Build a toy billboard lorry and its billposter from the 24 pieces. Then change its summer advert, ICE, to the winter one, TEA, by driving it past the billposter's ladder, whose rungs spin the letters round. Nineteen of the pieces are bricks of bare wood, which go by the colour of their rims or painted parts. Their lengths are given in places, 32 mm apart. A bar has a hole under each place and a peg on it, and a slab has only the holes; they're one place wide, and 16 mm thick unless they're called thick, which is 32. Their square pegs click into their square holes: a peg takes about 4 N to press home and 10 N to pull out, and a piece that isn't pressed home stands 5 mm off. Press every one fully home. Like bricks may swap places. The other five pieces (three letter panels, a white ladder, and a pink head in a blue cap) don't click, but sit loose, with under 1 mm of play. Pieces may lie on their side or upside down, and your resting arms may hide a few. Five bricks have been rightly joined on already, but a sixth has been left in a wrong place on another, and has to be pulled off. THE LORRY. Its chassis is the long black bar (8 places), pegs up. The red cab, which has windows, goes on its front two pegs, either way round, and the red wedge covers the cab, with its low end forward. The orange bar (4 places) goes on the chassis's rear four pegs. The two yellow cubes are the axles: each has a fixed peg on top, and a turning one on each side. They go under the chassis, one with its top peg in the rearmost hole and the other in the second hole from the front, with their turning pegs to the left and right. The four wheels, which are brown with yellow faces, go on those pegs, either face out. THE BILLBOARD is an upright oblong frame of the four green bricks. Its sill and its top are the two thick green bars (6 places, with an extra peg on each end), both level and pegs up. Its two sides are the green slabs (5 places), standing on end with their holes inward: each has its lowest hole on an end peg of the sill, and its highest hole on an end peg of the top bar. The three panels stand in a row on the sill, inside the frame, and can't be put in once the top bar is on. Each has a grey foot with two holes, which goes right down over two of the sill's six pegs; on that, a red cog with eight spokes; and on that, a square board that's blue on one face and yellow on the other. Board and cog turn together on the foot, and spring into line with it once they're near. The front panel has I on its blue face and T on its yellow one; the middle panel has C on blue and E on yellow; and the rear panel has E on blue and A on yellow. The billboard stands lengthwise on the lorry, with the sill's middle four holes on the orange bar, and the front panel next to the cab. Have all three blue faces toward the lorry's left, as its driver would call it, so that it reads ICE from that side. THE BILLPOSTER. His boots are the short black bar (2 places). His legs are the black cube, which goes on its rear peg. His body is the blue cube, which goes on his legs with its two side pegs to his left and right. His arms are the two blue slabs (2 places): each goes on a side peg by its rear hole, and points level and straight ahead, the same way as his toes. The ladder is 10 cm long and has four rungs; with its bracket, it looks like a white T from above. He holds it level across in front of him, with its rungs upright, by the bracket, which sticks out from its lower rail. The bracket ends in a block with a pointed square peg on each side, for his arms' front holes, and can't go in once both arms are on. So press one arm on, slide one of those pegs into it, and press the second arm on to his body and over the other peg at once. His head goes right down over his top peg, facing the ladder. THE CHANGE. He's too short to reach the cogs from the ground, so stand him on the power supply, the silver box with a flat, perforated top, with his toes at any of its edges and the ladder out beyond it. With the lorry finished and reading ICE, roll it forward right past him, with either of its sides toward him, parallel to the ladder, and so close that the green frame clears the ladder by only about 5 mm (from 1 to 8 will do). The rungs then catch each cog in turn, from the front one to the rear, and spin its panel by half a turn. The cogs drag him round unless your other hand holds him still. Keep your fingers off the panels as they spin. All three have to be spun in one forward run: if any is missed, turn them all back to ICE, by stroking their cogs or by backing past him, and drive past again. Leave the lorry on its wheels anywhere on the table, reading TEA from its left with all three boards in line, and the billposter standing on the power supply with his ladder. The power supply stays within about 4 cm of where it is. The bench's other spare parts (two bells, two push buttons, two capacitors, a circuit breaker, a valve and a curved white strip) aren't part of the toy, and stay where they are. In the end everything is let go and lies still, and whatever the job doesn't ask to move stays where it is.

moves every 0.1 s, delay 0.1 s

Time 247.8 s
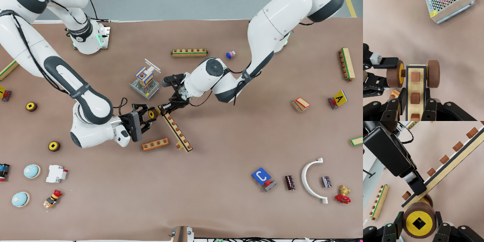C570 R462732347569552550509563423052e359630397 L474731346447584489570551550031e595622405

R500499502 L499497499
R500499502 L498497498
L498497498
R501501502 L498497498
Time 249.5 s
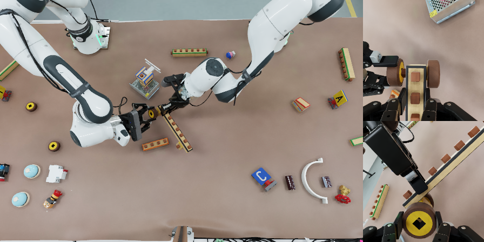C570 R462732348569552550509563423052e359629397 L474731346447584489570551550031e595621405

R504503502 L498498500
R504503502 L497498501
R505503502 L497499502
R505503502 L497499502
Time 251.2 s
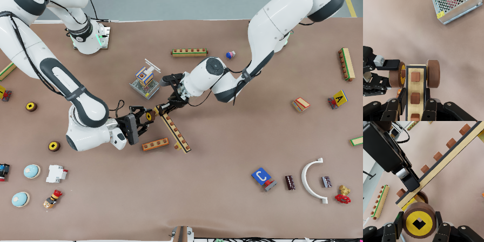C570 R460732343570551550508564424052e358632396 L472728345445583488569553549031e595621405

R500510477 L505509503
R499509476 L504506500
R499509476 L502503499
R499510476
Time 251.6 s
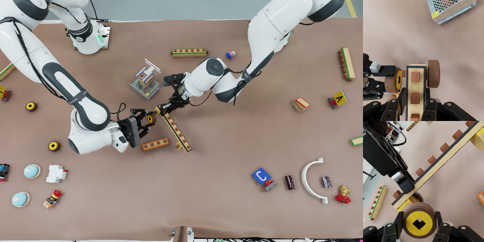C570 R460734341570550550509564424052e359635394 L474731346446583488569552550031e595621405

R498509479
R498507481
R497506483
R496504484
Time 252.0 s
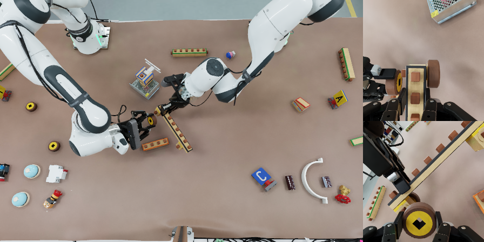C570 R461735340570550550509564424052e360637393 L474731346446583488569552550031e595622405

R496504484
R496504484
R498503483
R499500483
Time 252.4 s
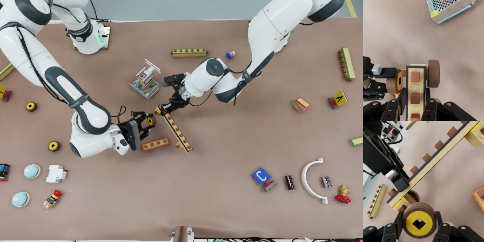C570 R460736340569550552509565425052e360638392 L474731346446584488570552550031e595622405

R500497485 L499499499
R500495489
R500495494
R500496498
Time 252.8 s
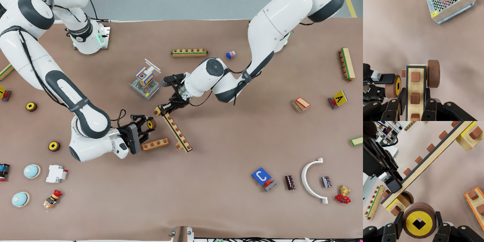C570 R460737336570551551509565424052e361640391 L474731346446584488570552550031e595622405

R500498501
R499499503
R499499503
R499499503
R499499502
R499499502
R499499502
R499499502
R499499502
R499499502
R499494510
R499491517500501501490
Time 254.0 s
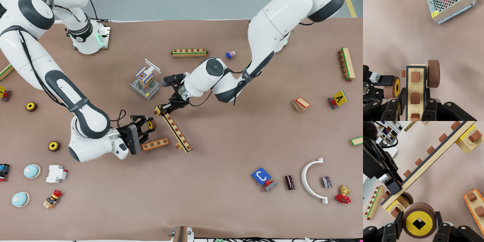C570 R460736336570551551509564424052e361640392 L474730345446584488570552550031e595622405

R499488520
R499487518
R500487514
R501489510500504499490
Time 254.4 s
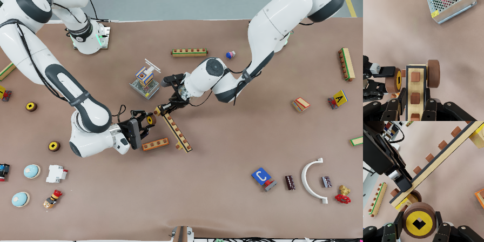C570 R460734342567553553509565424052e361635394 L474730345446584488570552550031e595622405

R503490508500504498490
R505491506500504498490
R506491505500504497490
R506491505500505497490
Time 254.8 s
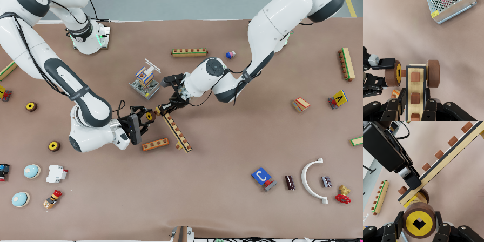C570 R459733346565554553508564424052e360631396 L474731345446584488570552550031e595622405

R506491503500505497490
R505492500500505497490
R504493498500504497490
R504494496500504496490
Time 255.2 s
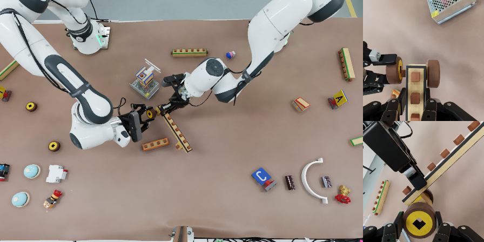C570 R459732348565555553508564424052e360629397 L474731345446584488570552550031e595622405

R505494495500505496490
R505494495500505496490
R504495496500503497490
R502497497
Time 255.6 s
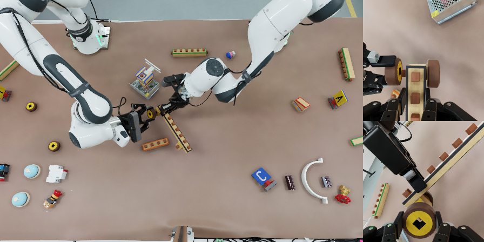C570 R460731347568553551506565424052e360629397 L474731345446584488570552550031e595622405

R501498498
hold
hold
hold
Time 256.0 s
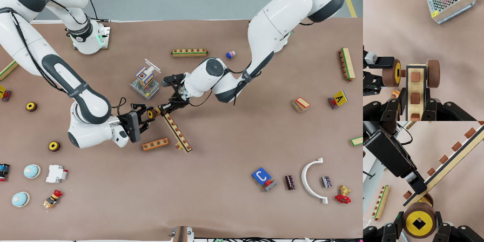C570 R460730346569552550507565424052e359629397 L474731345446584488570552550031e595622405

hold
R502501501
R504502502501501500490
R503502502
R502503502
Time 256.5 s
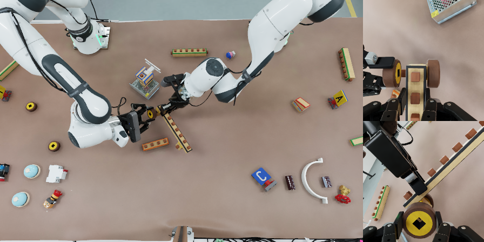C570 R461730347569552550507565424052e359629397 L474730345446584488570552550031e595622405

R501502501
R501502500
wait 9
R502502500
R503502500
R502502500
R502502500
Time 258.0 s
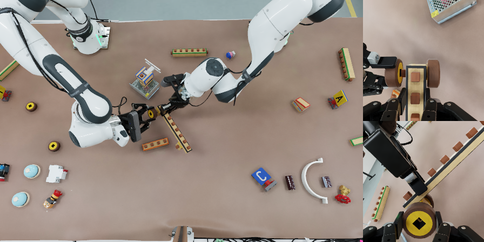C570 R462731347569552550506565424052e359629397 L474731345446584488570552550031e595622405

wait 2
R501502500
R502502500
R502502500
hold
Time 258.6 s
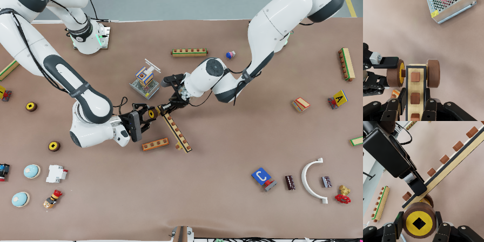C570 R462731347569552550506565424052e360629397 L474731345446584488570552550031e595622405

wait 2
R500500500
R501501501
R503502502500500499490 L498498499
R505504504501500498490 L496496497499500501490
R506504505500501497490 L495494496
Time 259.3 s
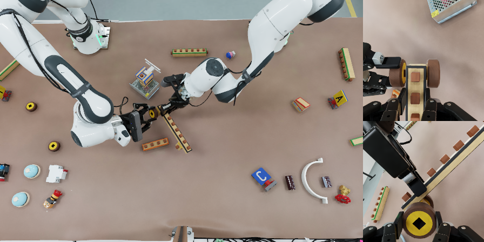C570 R463732348570551550506565424052e360629397 L474730345446584488570552550031e595622405

R507504507500502496490 L493492495499499502490
R507505510499500499490 L491489495498499503490
R507505513498498501490 L488487494498499504490
R506506514498495503490 L486485493498499504490
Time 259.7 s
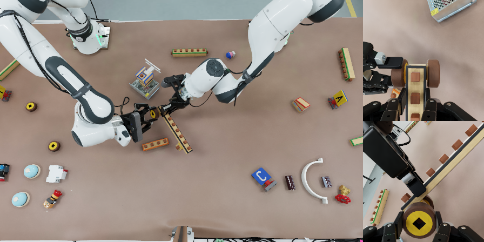C570 R464733348571550549505566425052e360630397 L474731345446584488570552550031e595622405

R506506514498492505490 L485483492498499505490
R506506515500492503490 L483481491498498505490
R508506515501493501490 L481478489497498506490
R508505515502496498490 L481477489497498506490
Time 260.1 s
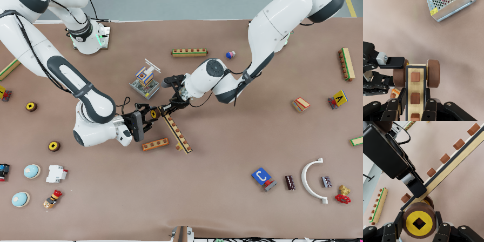C570 R464733348570552549505565424052e361630397 L474731345447584488570552549031e595622405

R509504515502498496490 L481477489497498506490
R509504515501499496490 L481477489497498506490
R509504516500500497490 L481477490497498506490
R508505517499497500490 L481478490497498506490
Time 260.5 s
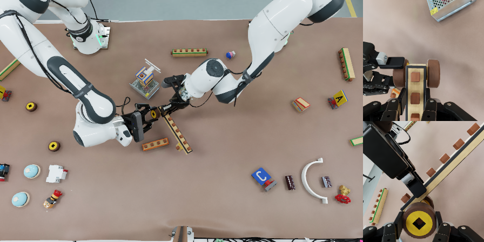C570 R464733348571551549505566425052e361630397 L474731344447584488570552549031e595622405

R507505517499495502490 L481478490497498506490
R506505517499493503490 L481477490497498506490
R506506517500491504490 L481477490497498506490
R503503512500493502490 L486484495499498504490
R501500507501496499490 L491491499499499502490
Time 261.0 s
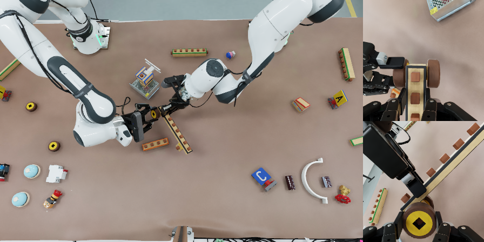C570 R464733348570552549505565424052e361630397 L474731344447584488570552549031e595622405

R498498503500499497490 L496496503500500501490
R496496500500501496490 L500501506501500500490
R494495498499502496490 L502504508502501499490
R493494497498502497490 L504507510502501498490
R491493497496501499490 L506509511502501497490
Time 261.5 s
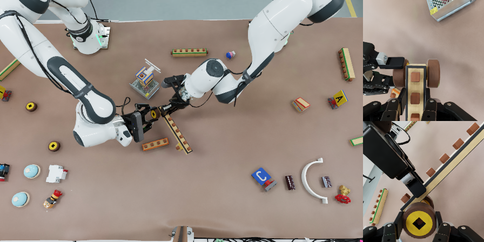C570 R464733348571551549505566425052e361630396 L474731344447584488570552549031e595622405

R491493496496499500490 L506509511502501497490
R491493496497498501490 L506508511502501497490
R492493497497497501490 L504506510502501498490
R493494499497497500490 L502504509
R494495500498497500490 L501502507501500499490
R495495501498497500490 L499500506
R496496502498497500490 L498499505501500500490
R496496502498497500490 L498499505
R496496502498497500490 L498499505
R496496502498497500490 L498499505
R496496502498497500490 L498499505
R496496502498497500490 L498499505
R496496502498497500490 L498499505
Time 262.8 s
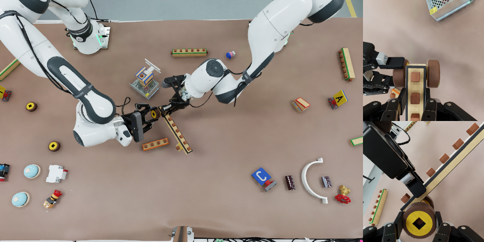C570 R464733348570551549505565424052e361630397 L474731345447584488570552549031e595622405

R496496501 L499499504
R497497501 L500499504
R498497500 L501500503
R499498499 L501501502
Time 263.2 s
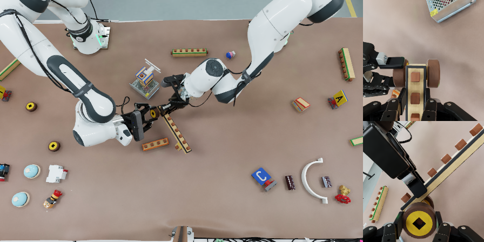C570 R463733348569552550506564424052e361629397 L474731345446584488570552549031e595622405

L502501502
L502501502
L502502502
L502502502
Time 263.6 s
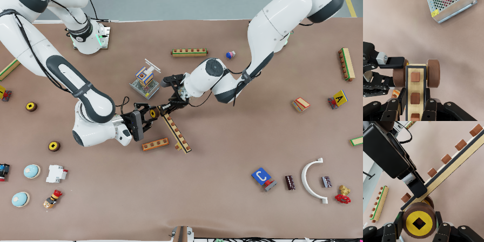C570 R463733348569552550507564424052e360629397 L473731345446584488570552549031e595622405

L502502502
L502502502
R500499499500500500516 L502502502
R500499499500500500516 L502502502
R500499499500500500516 L502502502
R500499499500500500513 L502501501
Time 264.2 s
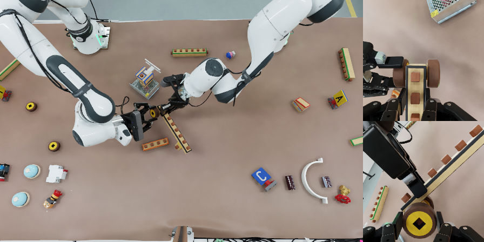C570 R463732348570552550507564424067e360629397 L474732347448585490571550549031e595622405

R491495495 L500496496
R484491490 L500494492
R472486488499500504500 L500494497501500495490
R463482487497500507500 L500494502505501489490
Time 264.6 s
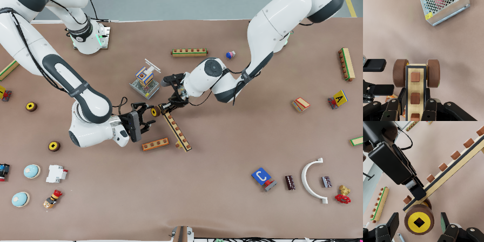C570 R460729345570552549507563423068e358628398 L474733348448585491572549550031e595622405

R468487492497499507500 L500495503505501489490
R465487499495499511500 L498493504505501487490
R462489505493499516500 L498495505506501485490
R463492509493500517500 L499497505506501485490
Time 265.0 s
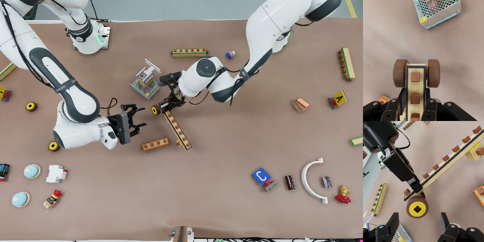C570 R452724340568557546504559420068e356623401 L475732350458590498577538551031e593621406

R458490510492500519500 L498498505506501485490
R453489509490501519500 L497500505506501484490
R456491508490501518500 L497503503506501486490
R454491507489502518500 L495516503506502485490
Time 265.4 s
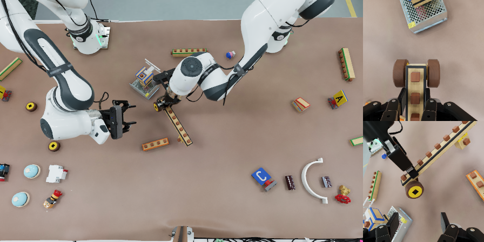C570 R441719341558570541497552415068e357614409 L476731354473596506583521552031e589622408

R454491506489502519500 L494528502507502485490
R457492505490502517500 L493535501507502486490
R461491504490502516500 L491536497505501491490
R466493503491502514500 L490532494502500495490
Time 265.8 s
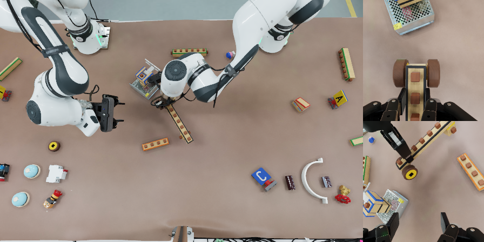C570 R428714342545583533489541410068e359605420 L477736358488598514586503551031e582628408

R471495503493502512500 L493526492
R475496503494502510500 L496519492
R479498502495502509500 L497513493
R482499500495502507500 L496511494
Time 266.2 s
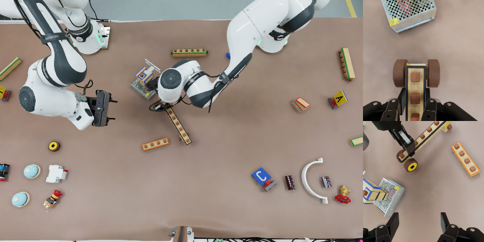C570 R422711342538588528486535408068e360601426 L476742358489598516586501551031e580633406

R485499500496502507500 L495510494499501498490
R488500500496502505500 L495510495
R492501500497502504500 L495512495
R494502500498502503500 L496513495
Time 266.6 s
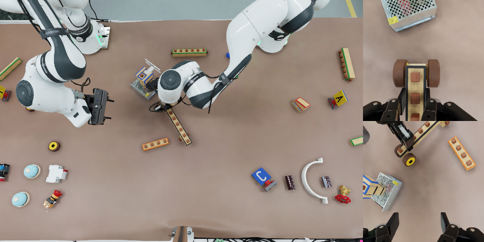C570 R419710342534590525485532406068e361599429 L476743358490598516586501551031e579634405

R495502500498502503500 L496514495
R495502499499502503500 L496514494
R495502499499502503500 L496511494
R497502500499502502500 L496509494
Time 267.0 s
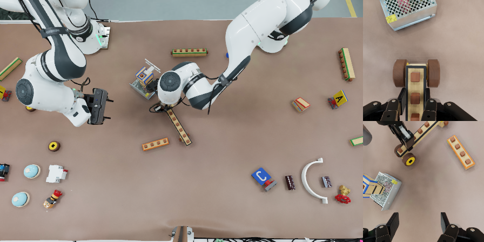C570 R417711342533591525483531406068e361599430 L476745358490598516586500551031e579635405

L496508494
L496507494
L495507495
L495506496
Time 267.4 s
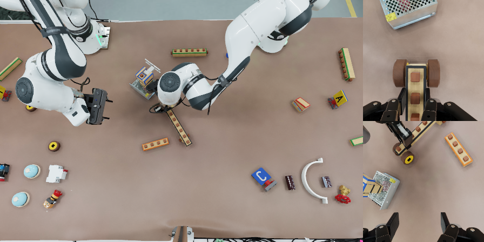C570 R417711342532592523482530406068e361598431 L476746357491598515586500551031e578636405

L496505498
L498503499
hold
hold
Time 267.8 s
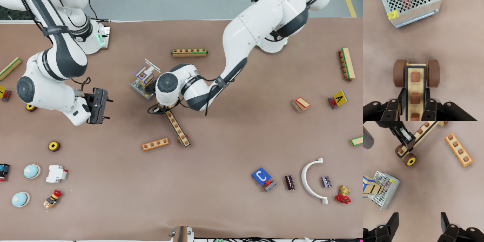C570 R417711342532592523482530406068e362598431 L474747356491599515586500551031e577637405

L502500500
L502500500
L502500500
L502500500
L502500500
L502500500
L502500500
L502500500
L502499500500500500517
L502499501500500500517
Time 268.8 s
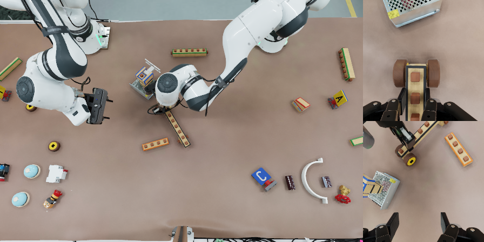C570 R417711342532592523482530406068e362598431 L474747356491599515586500551031e577638405

L501499501500500500517
L501500502500500500510
R487506495501505502519 L501493501
R474511490501510505519 L501487500
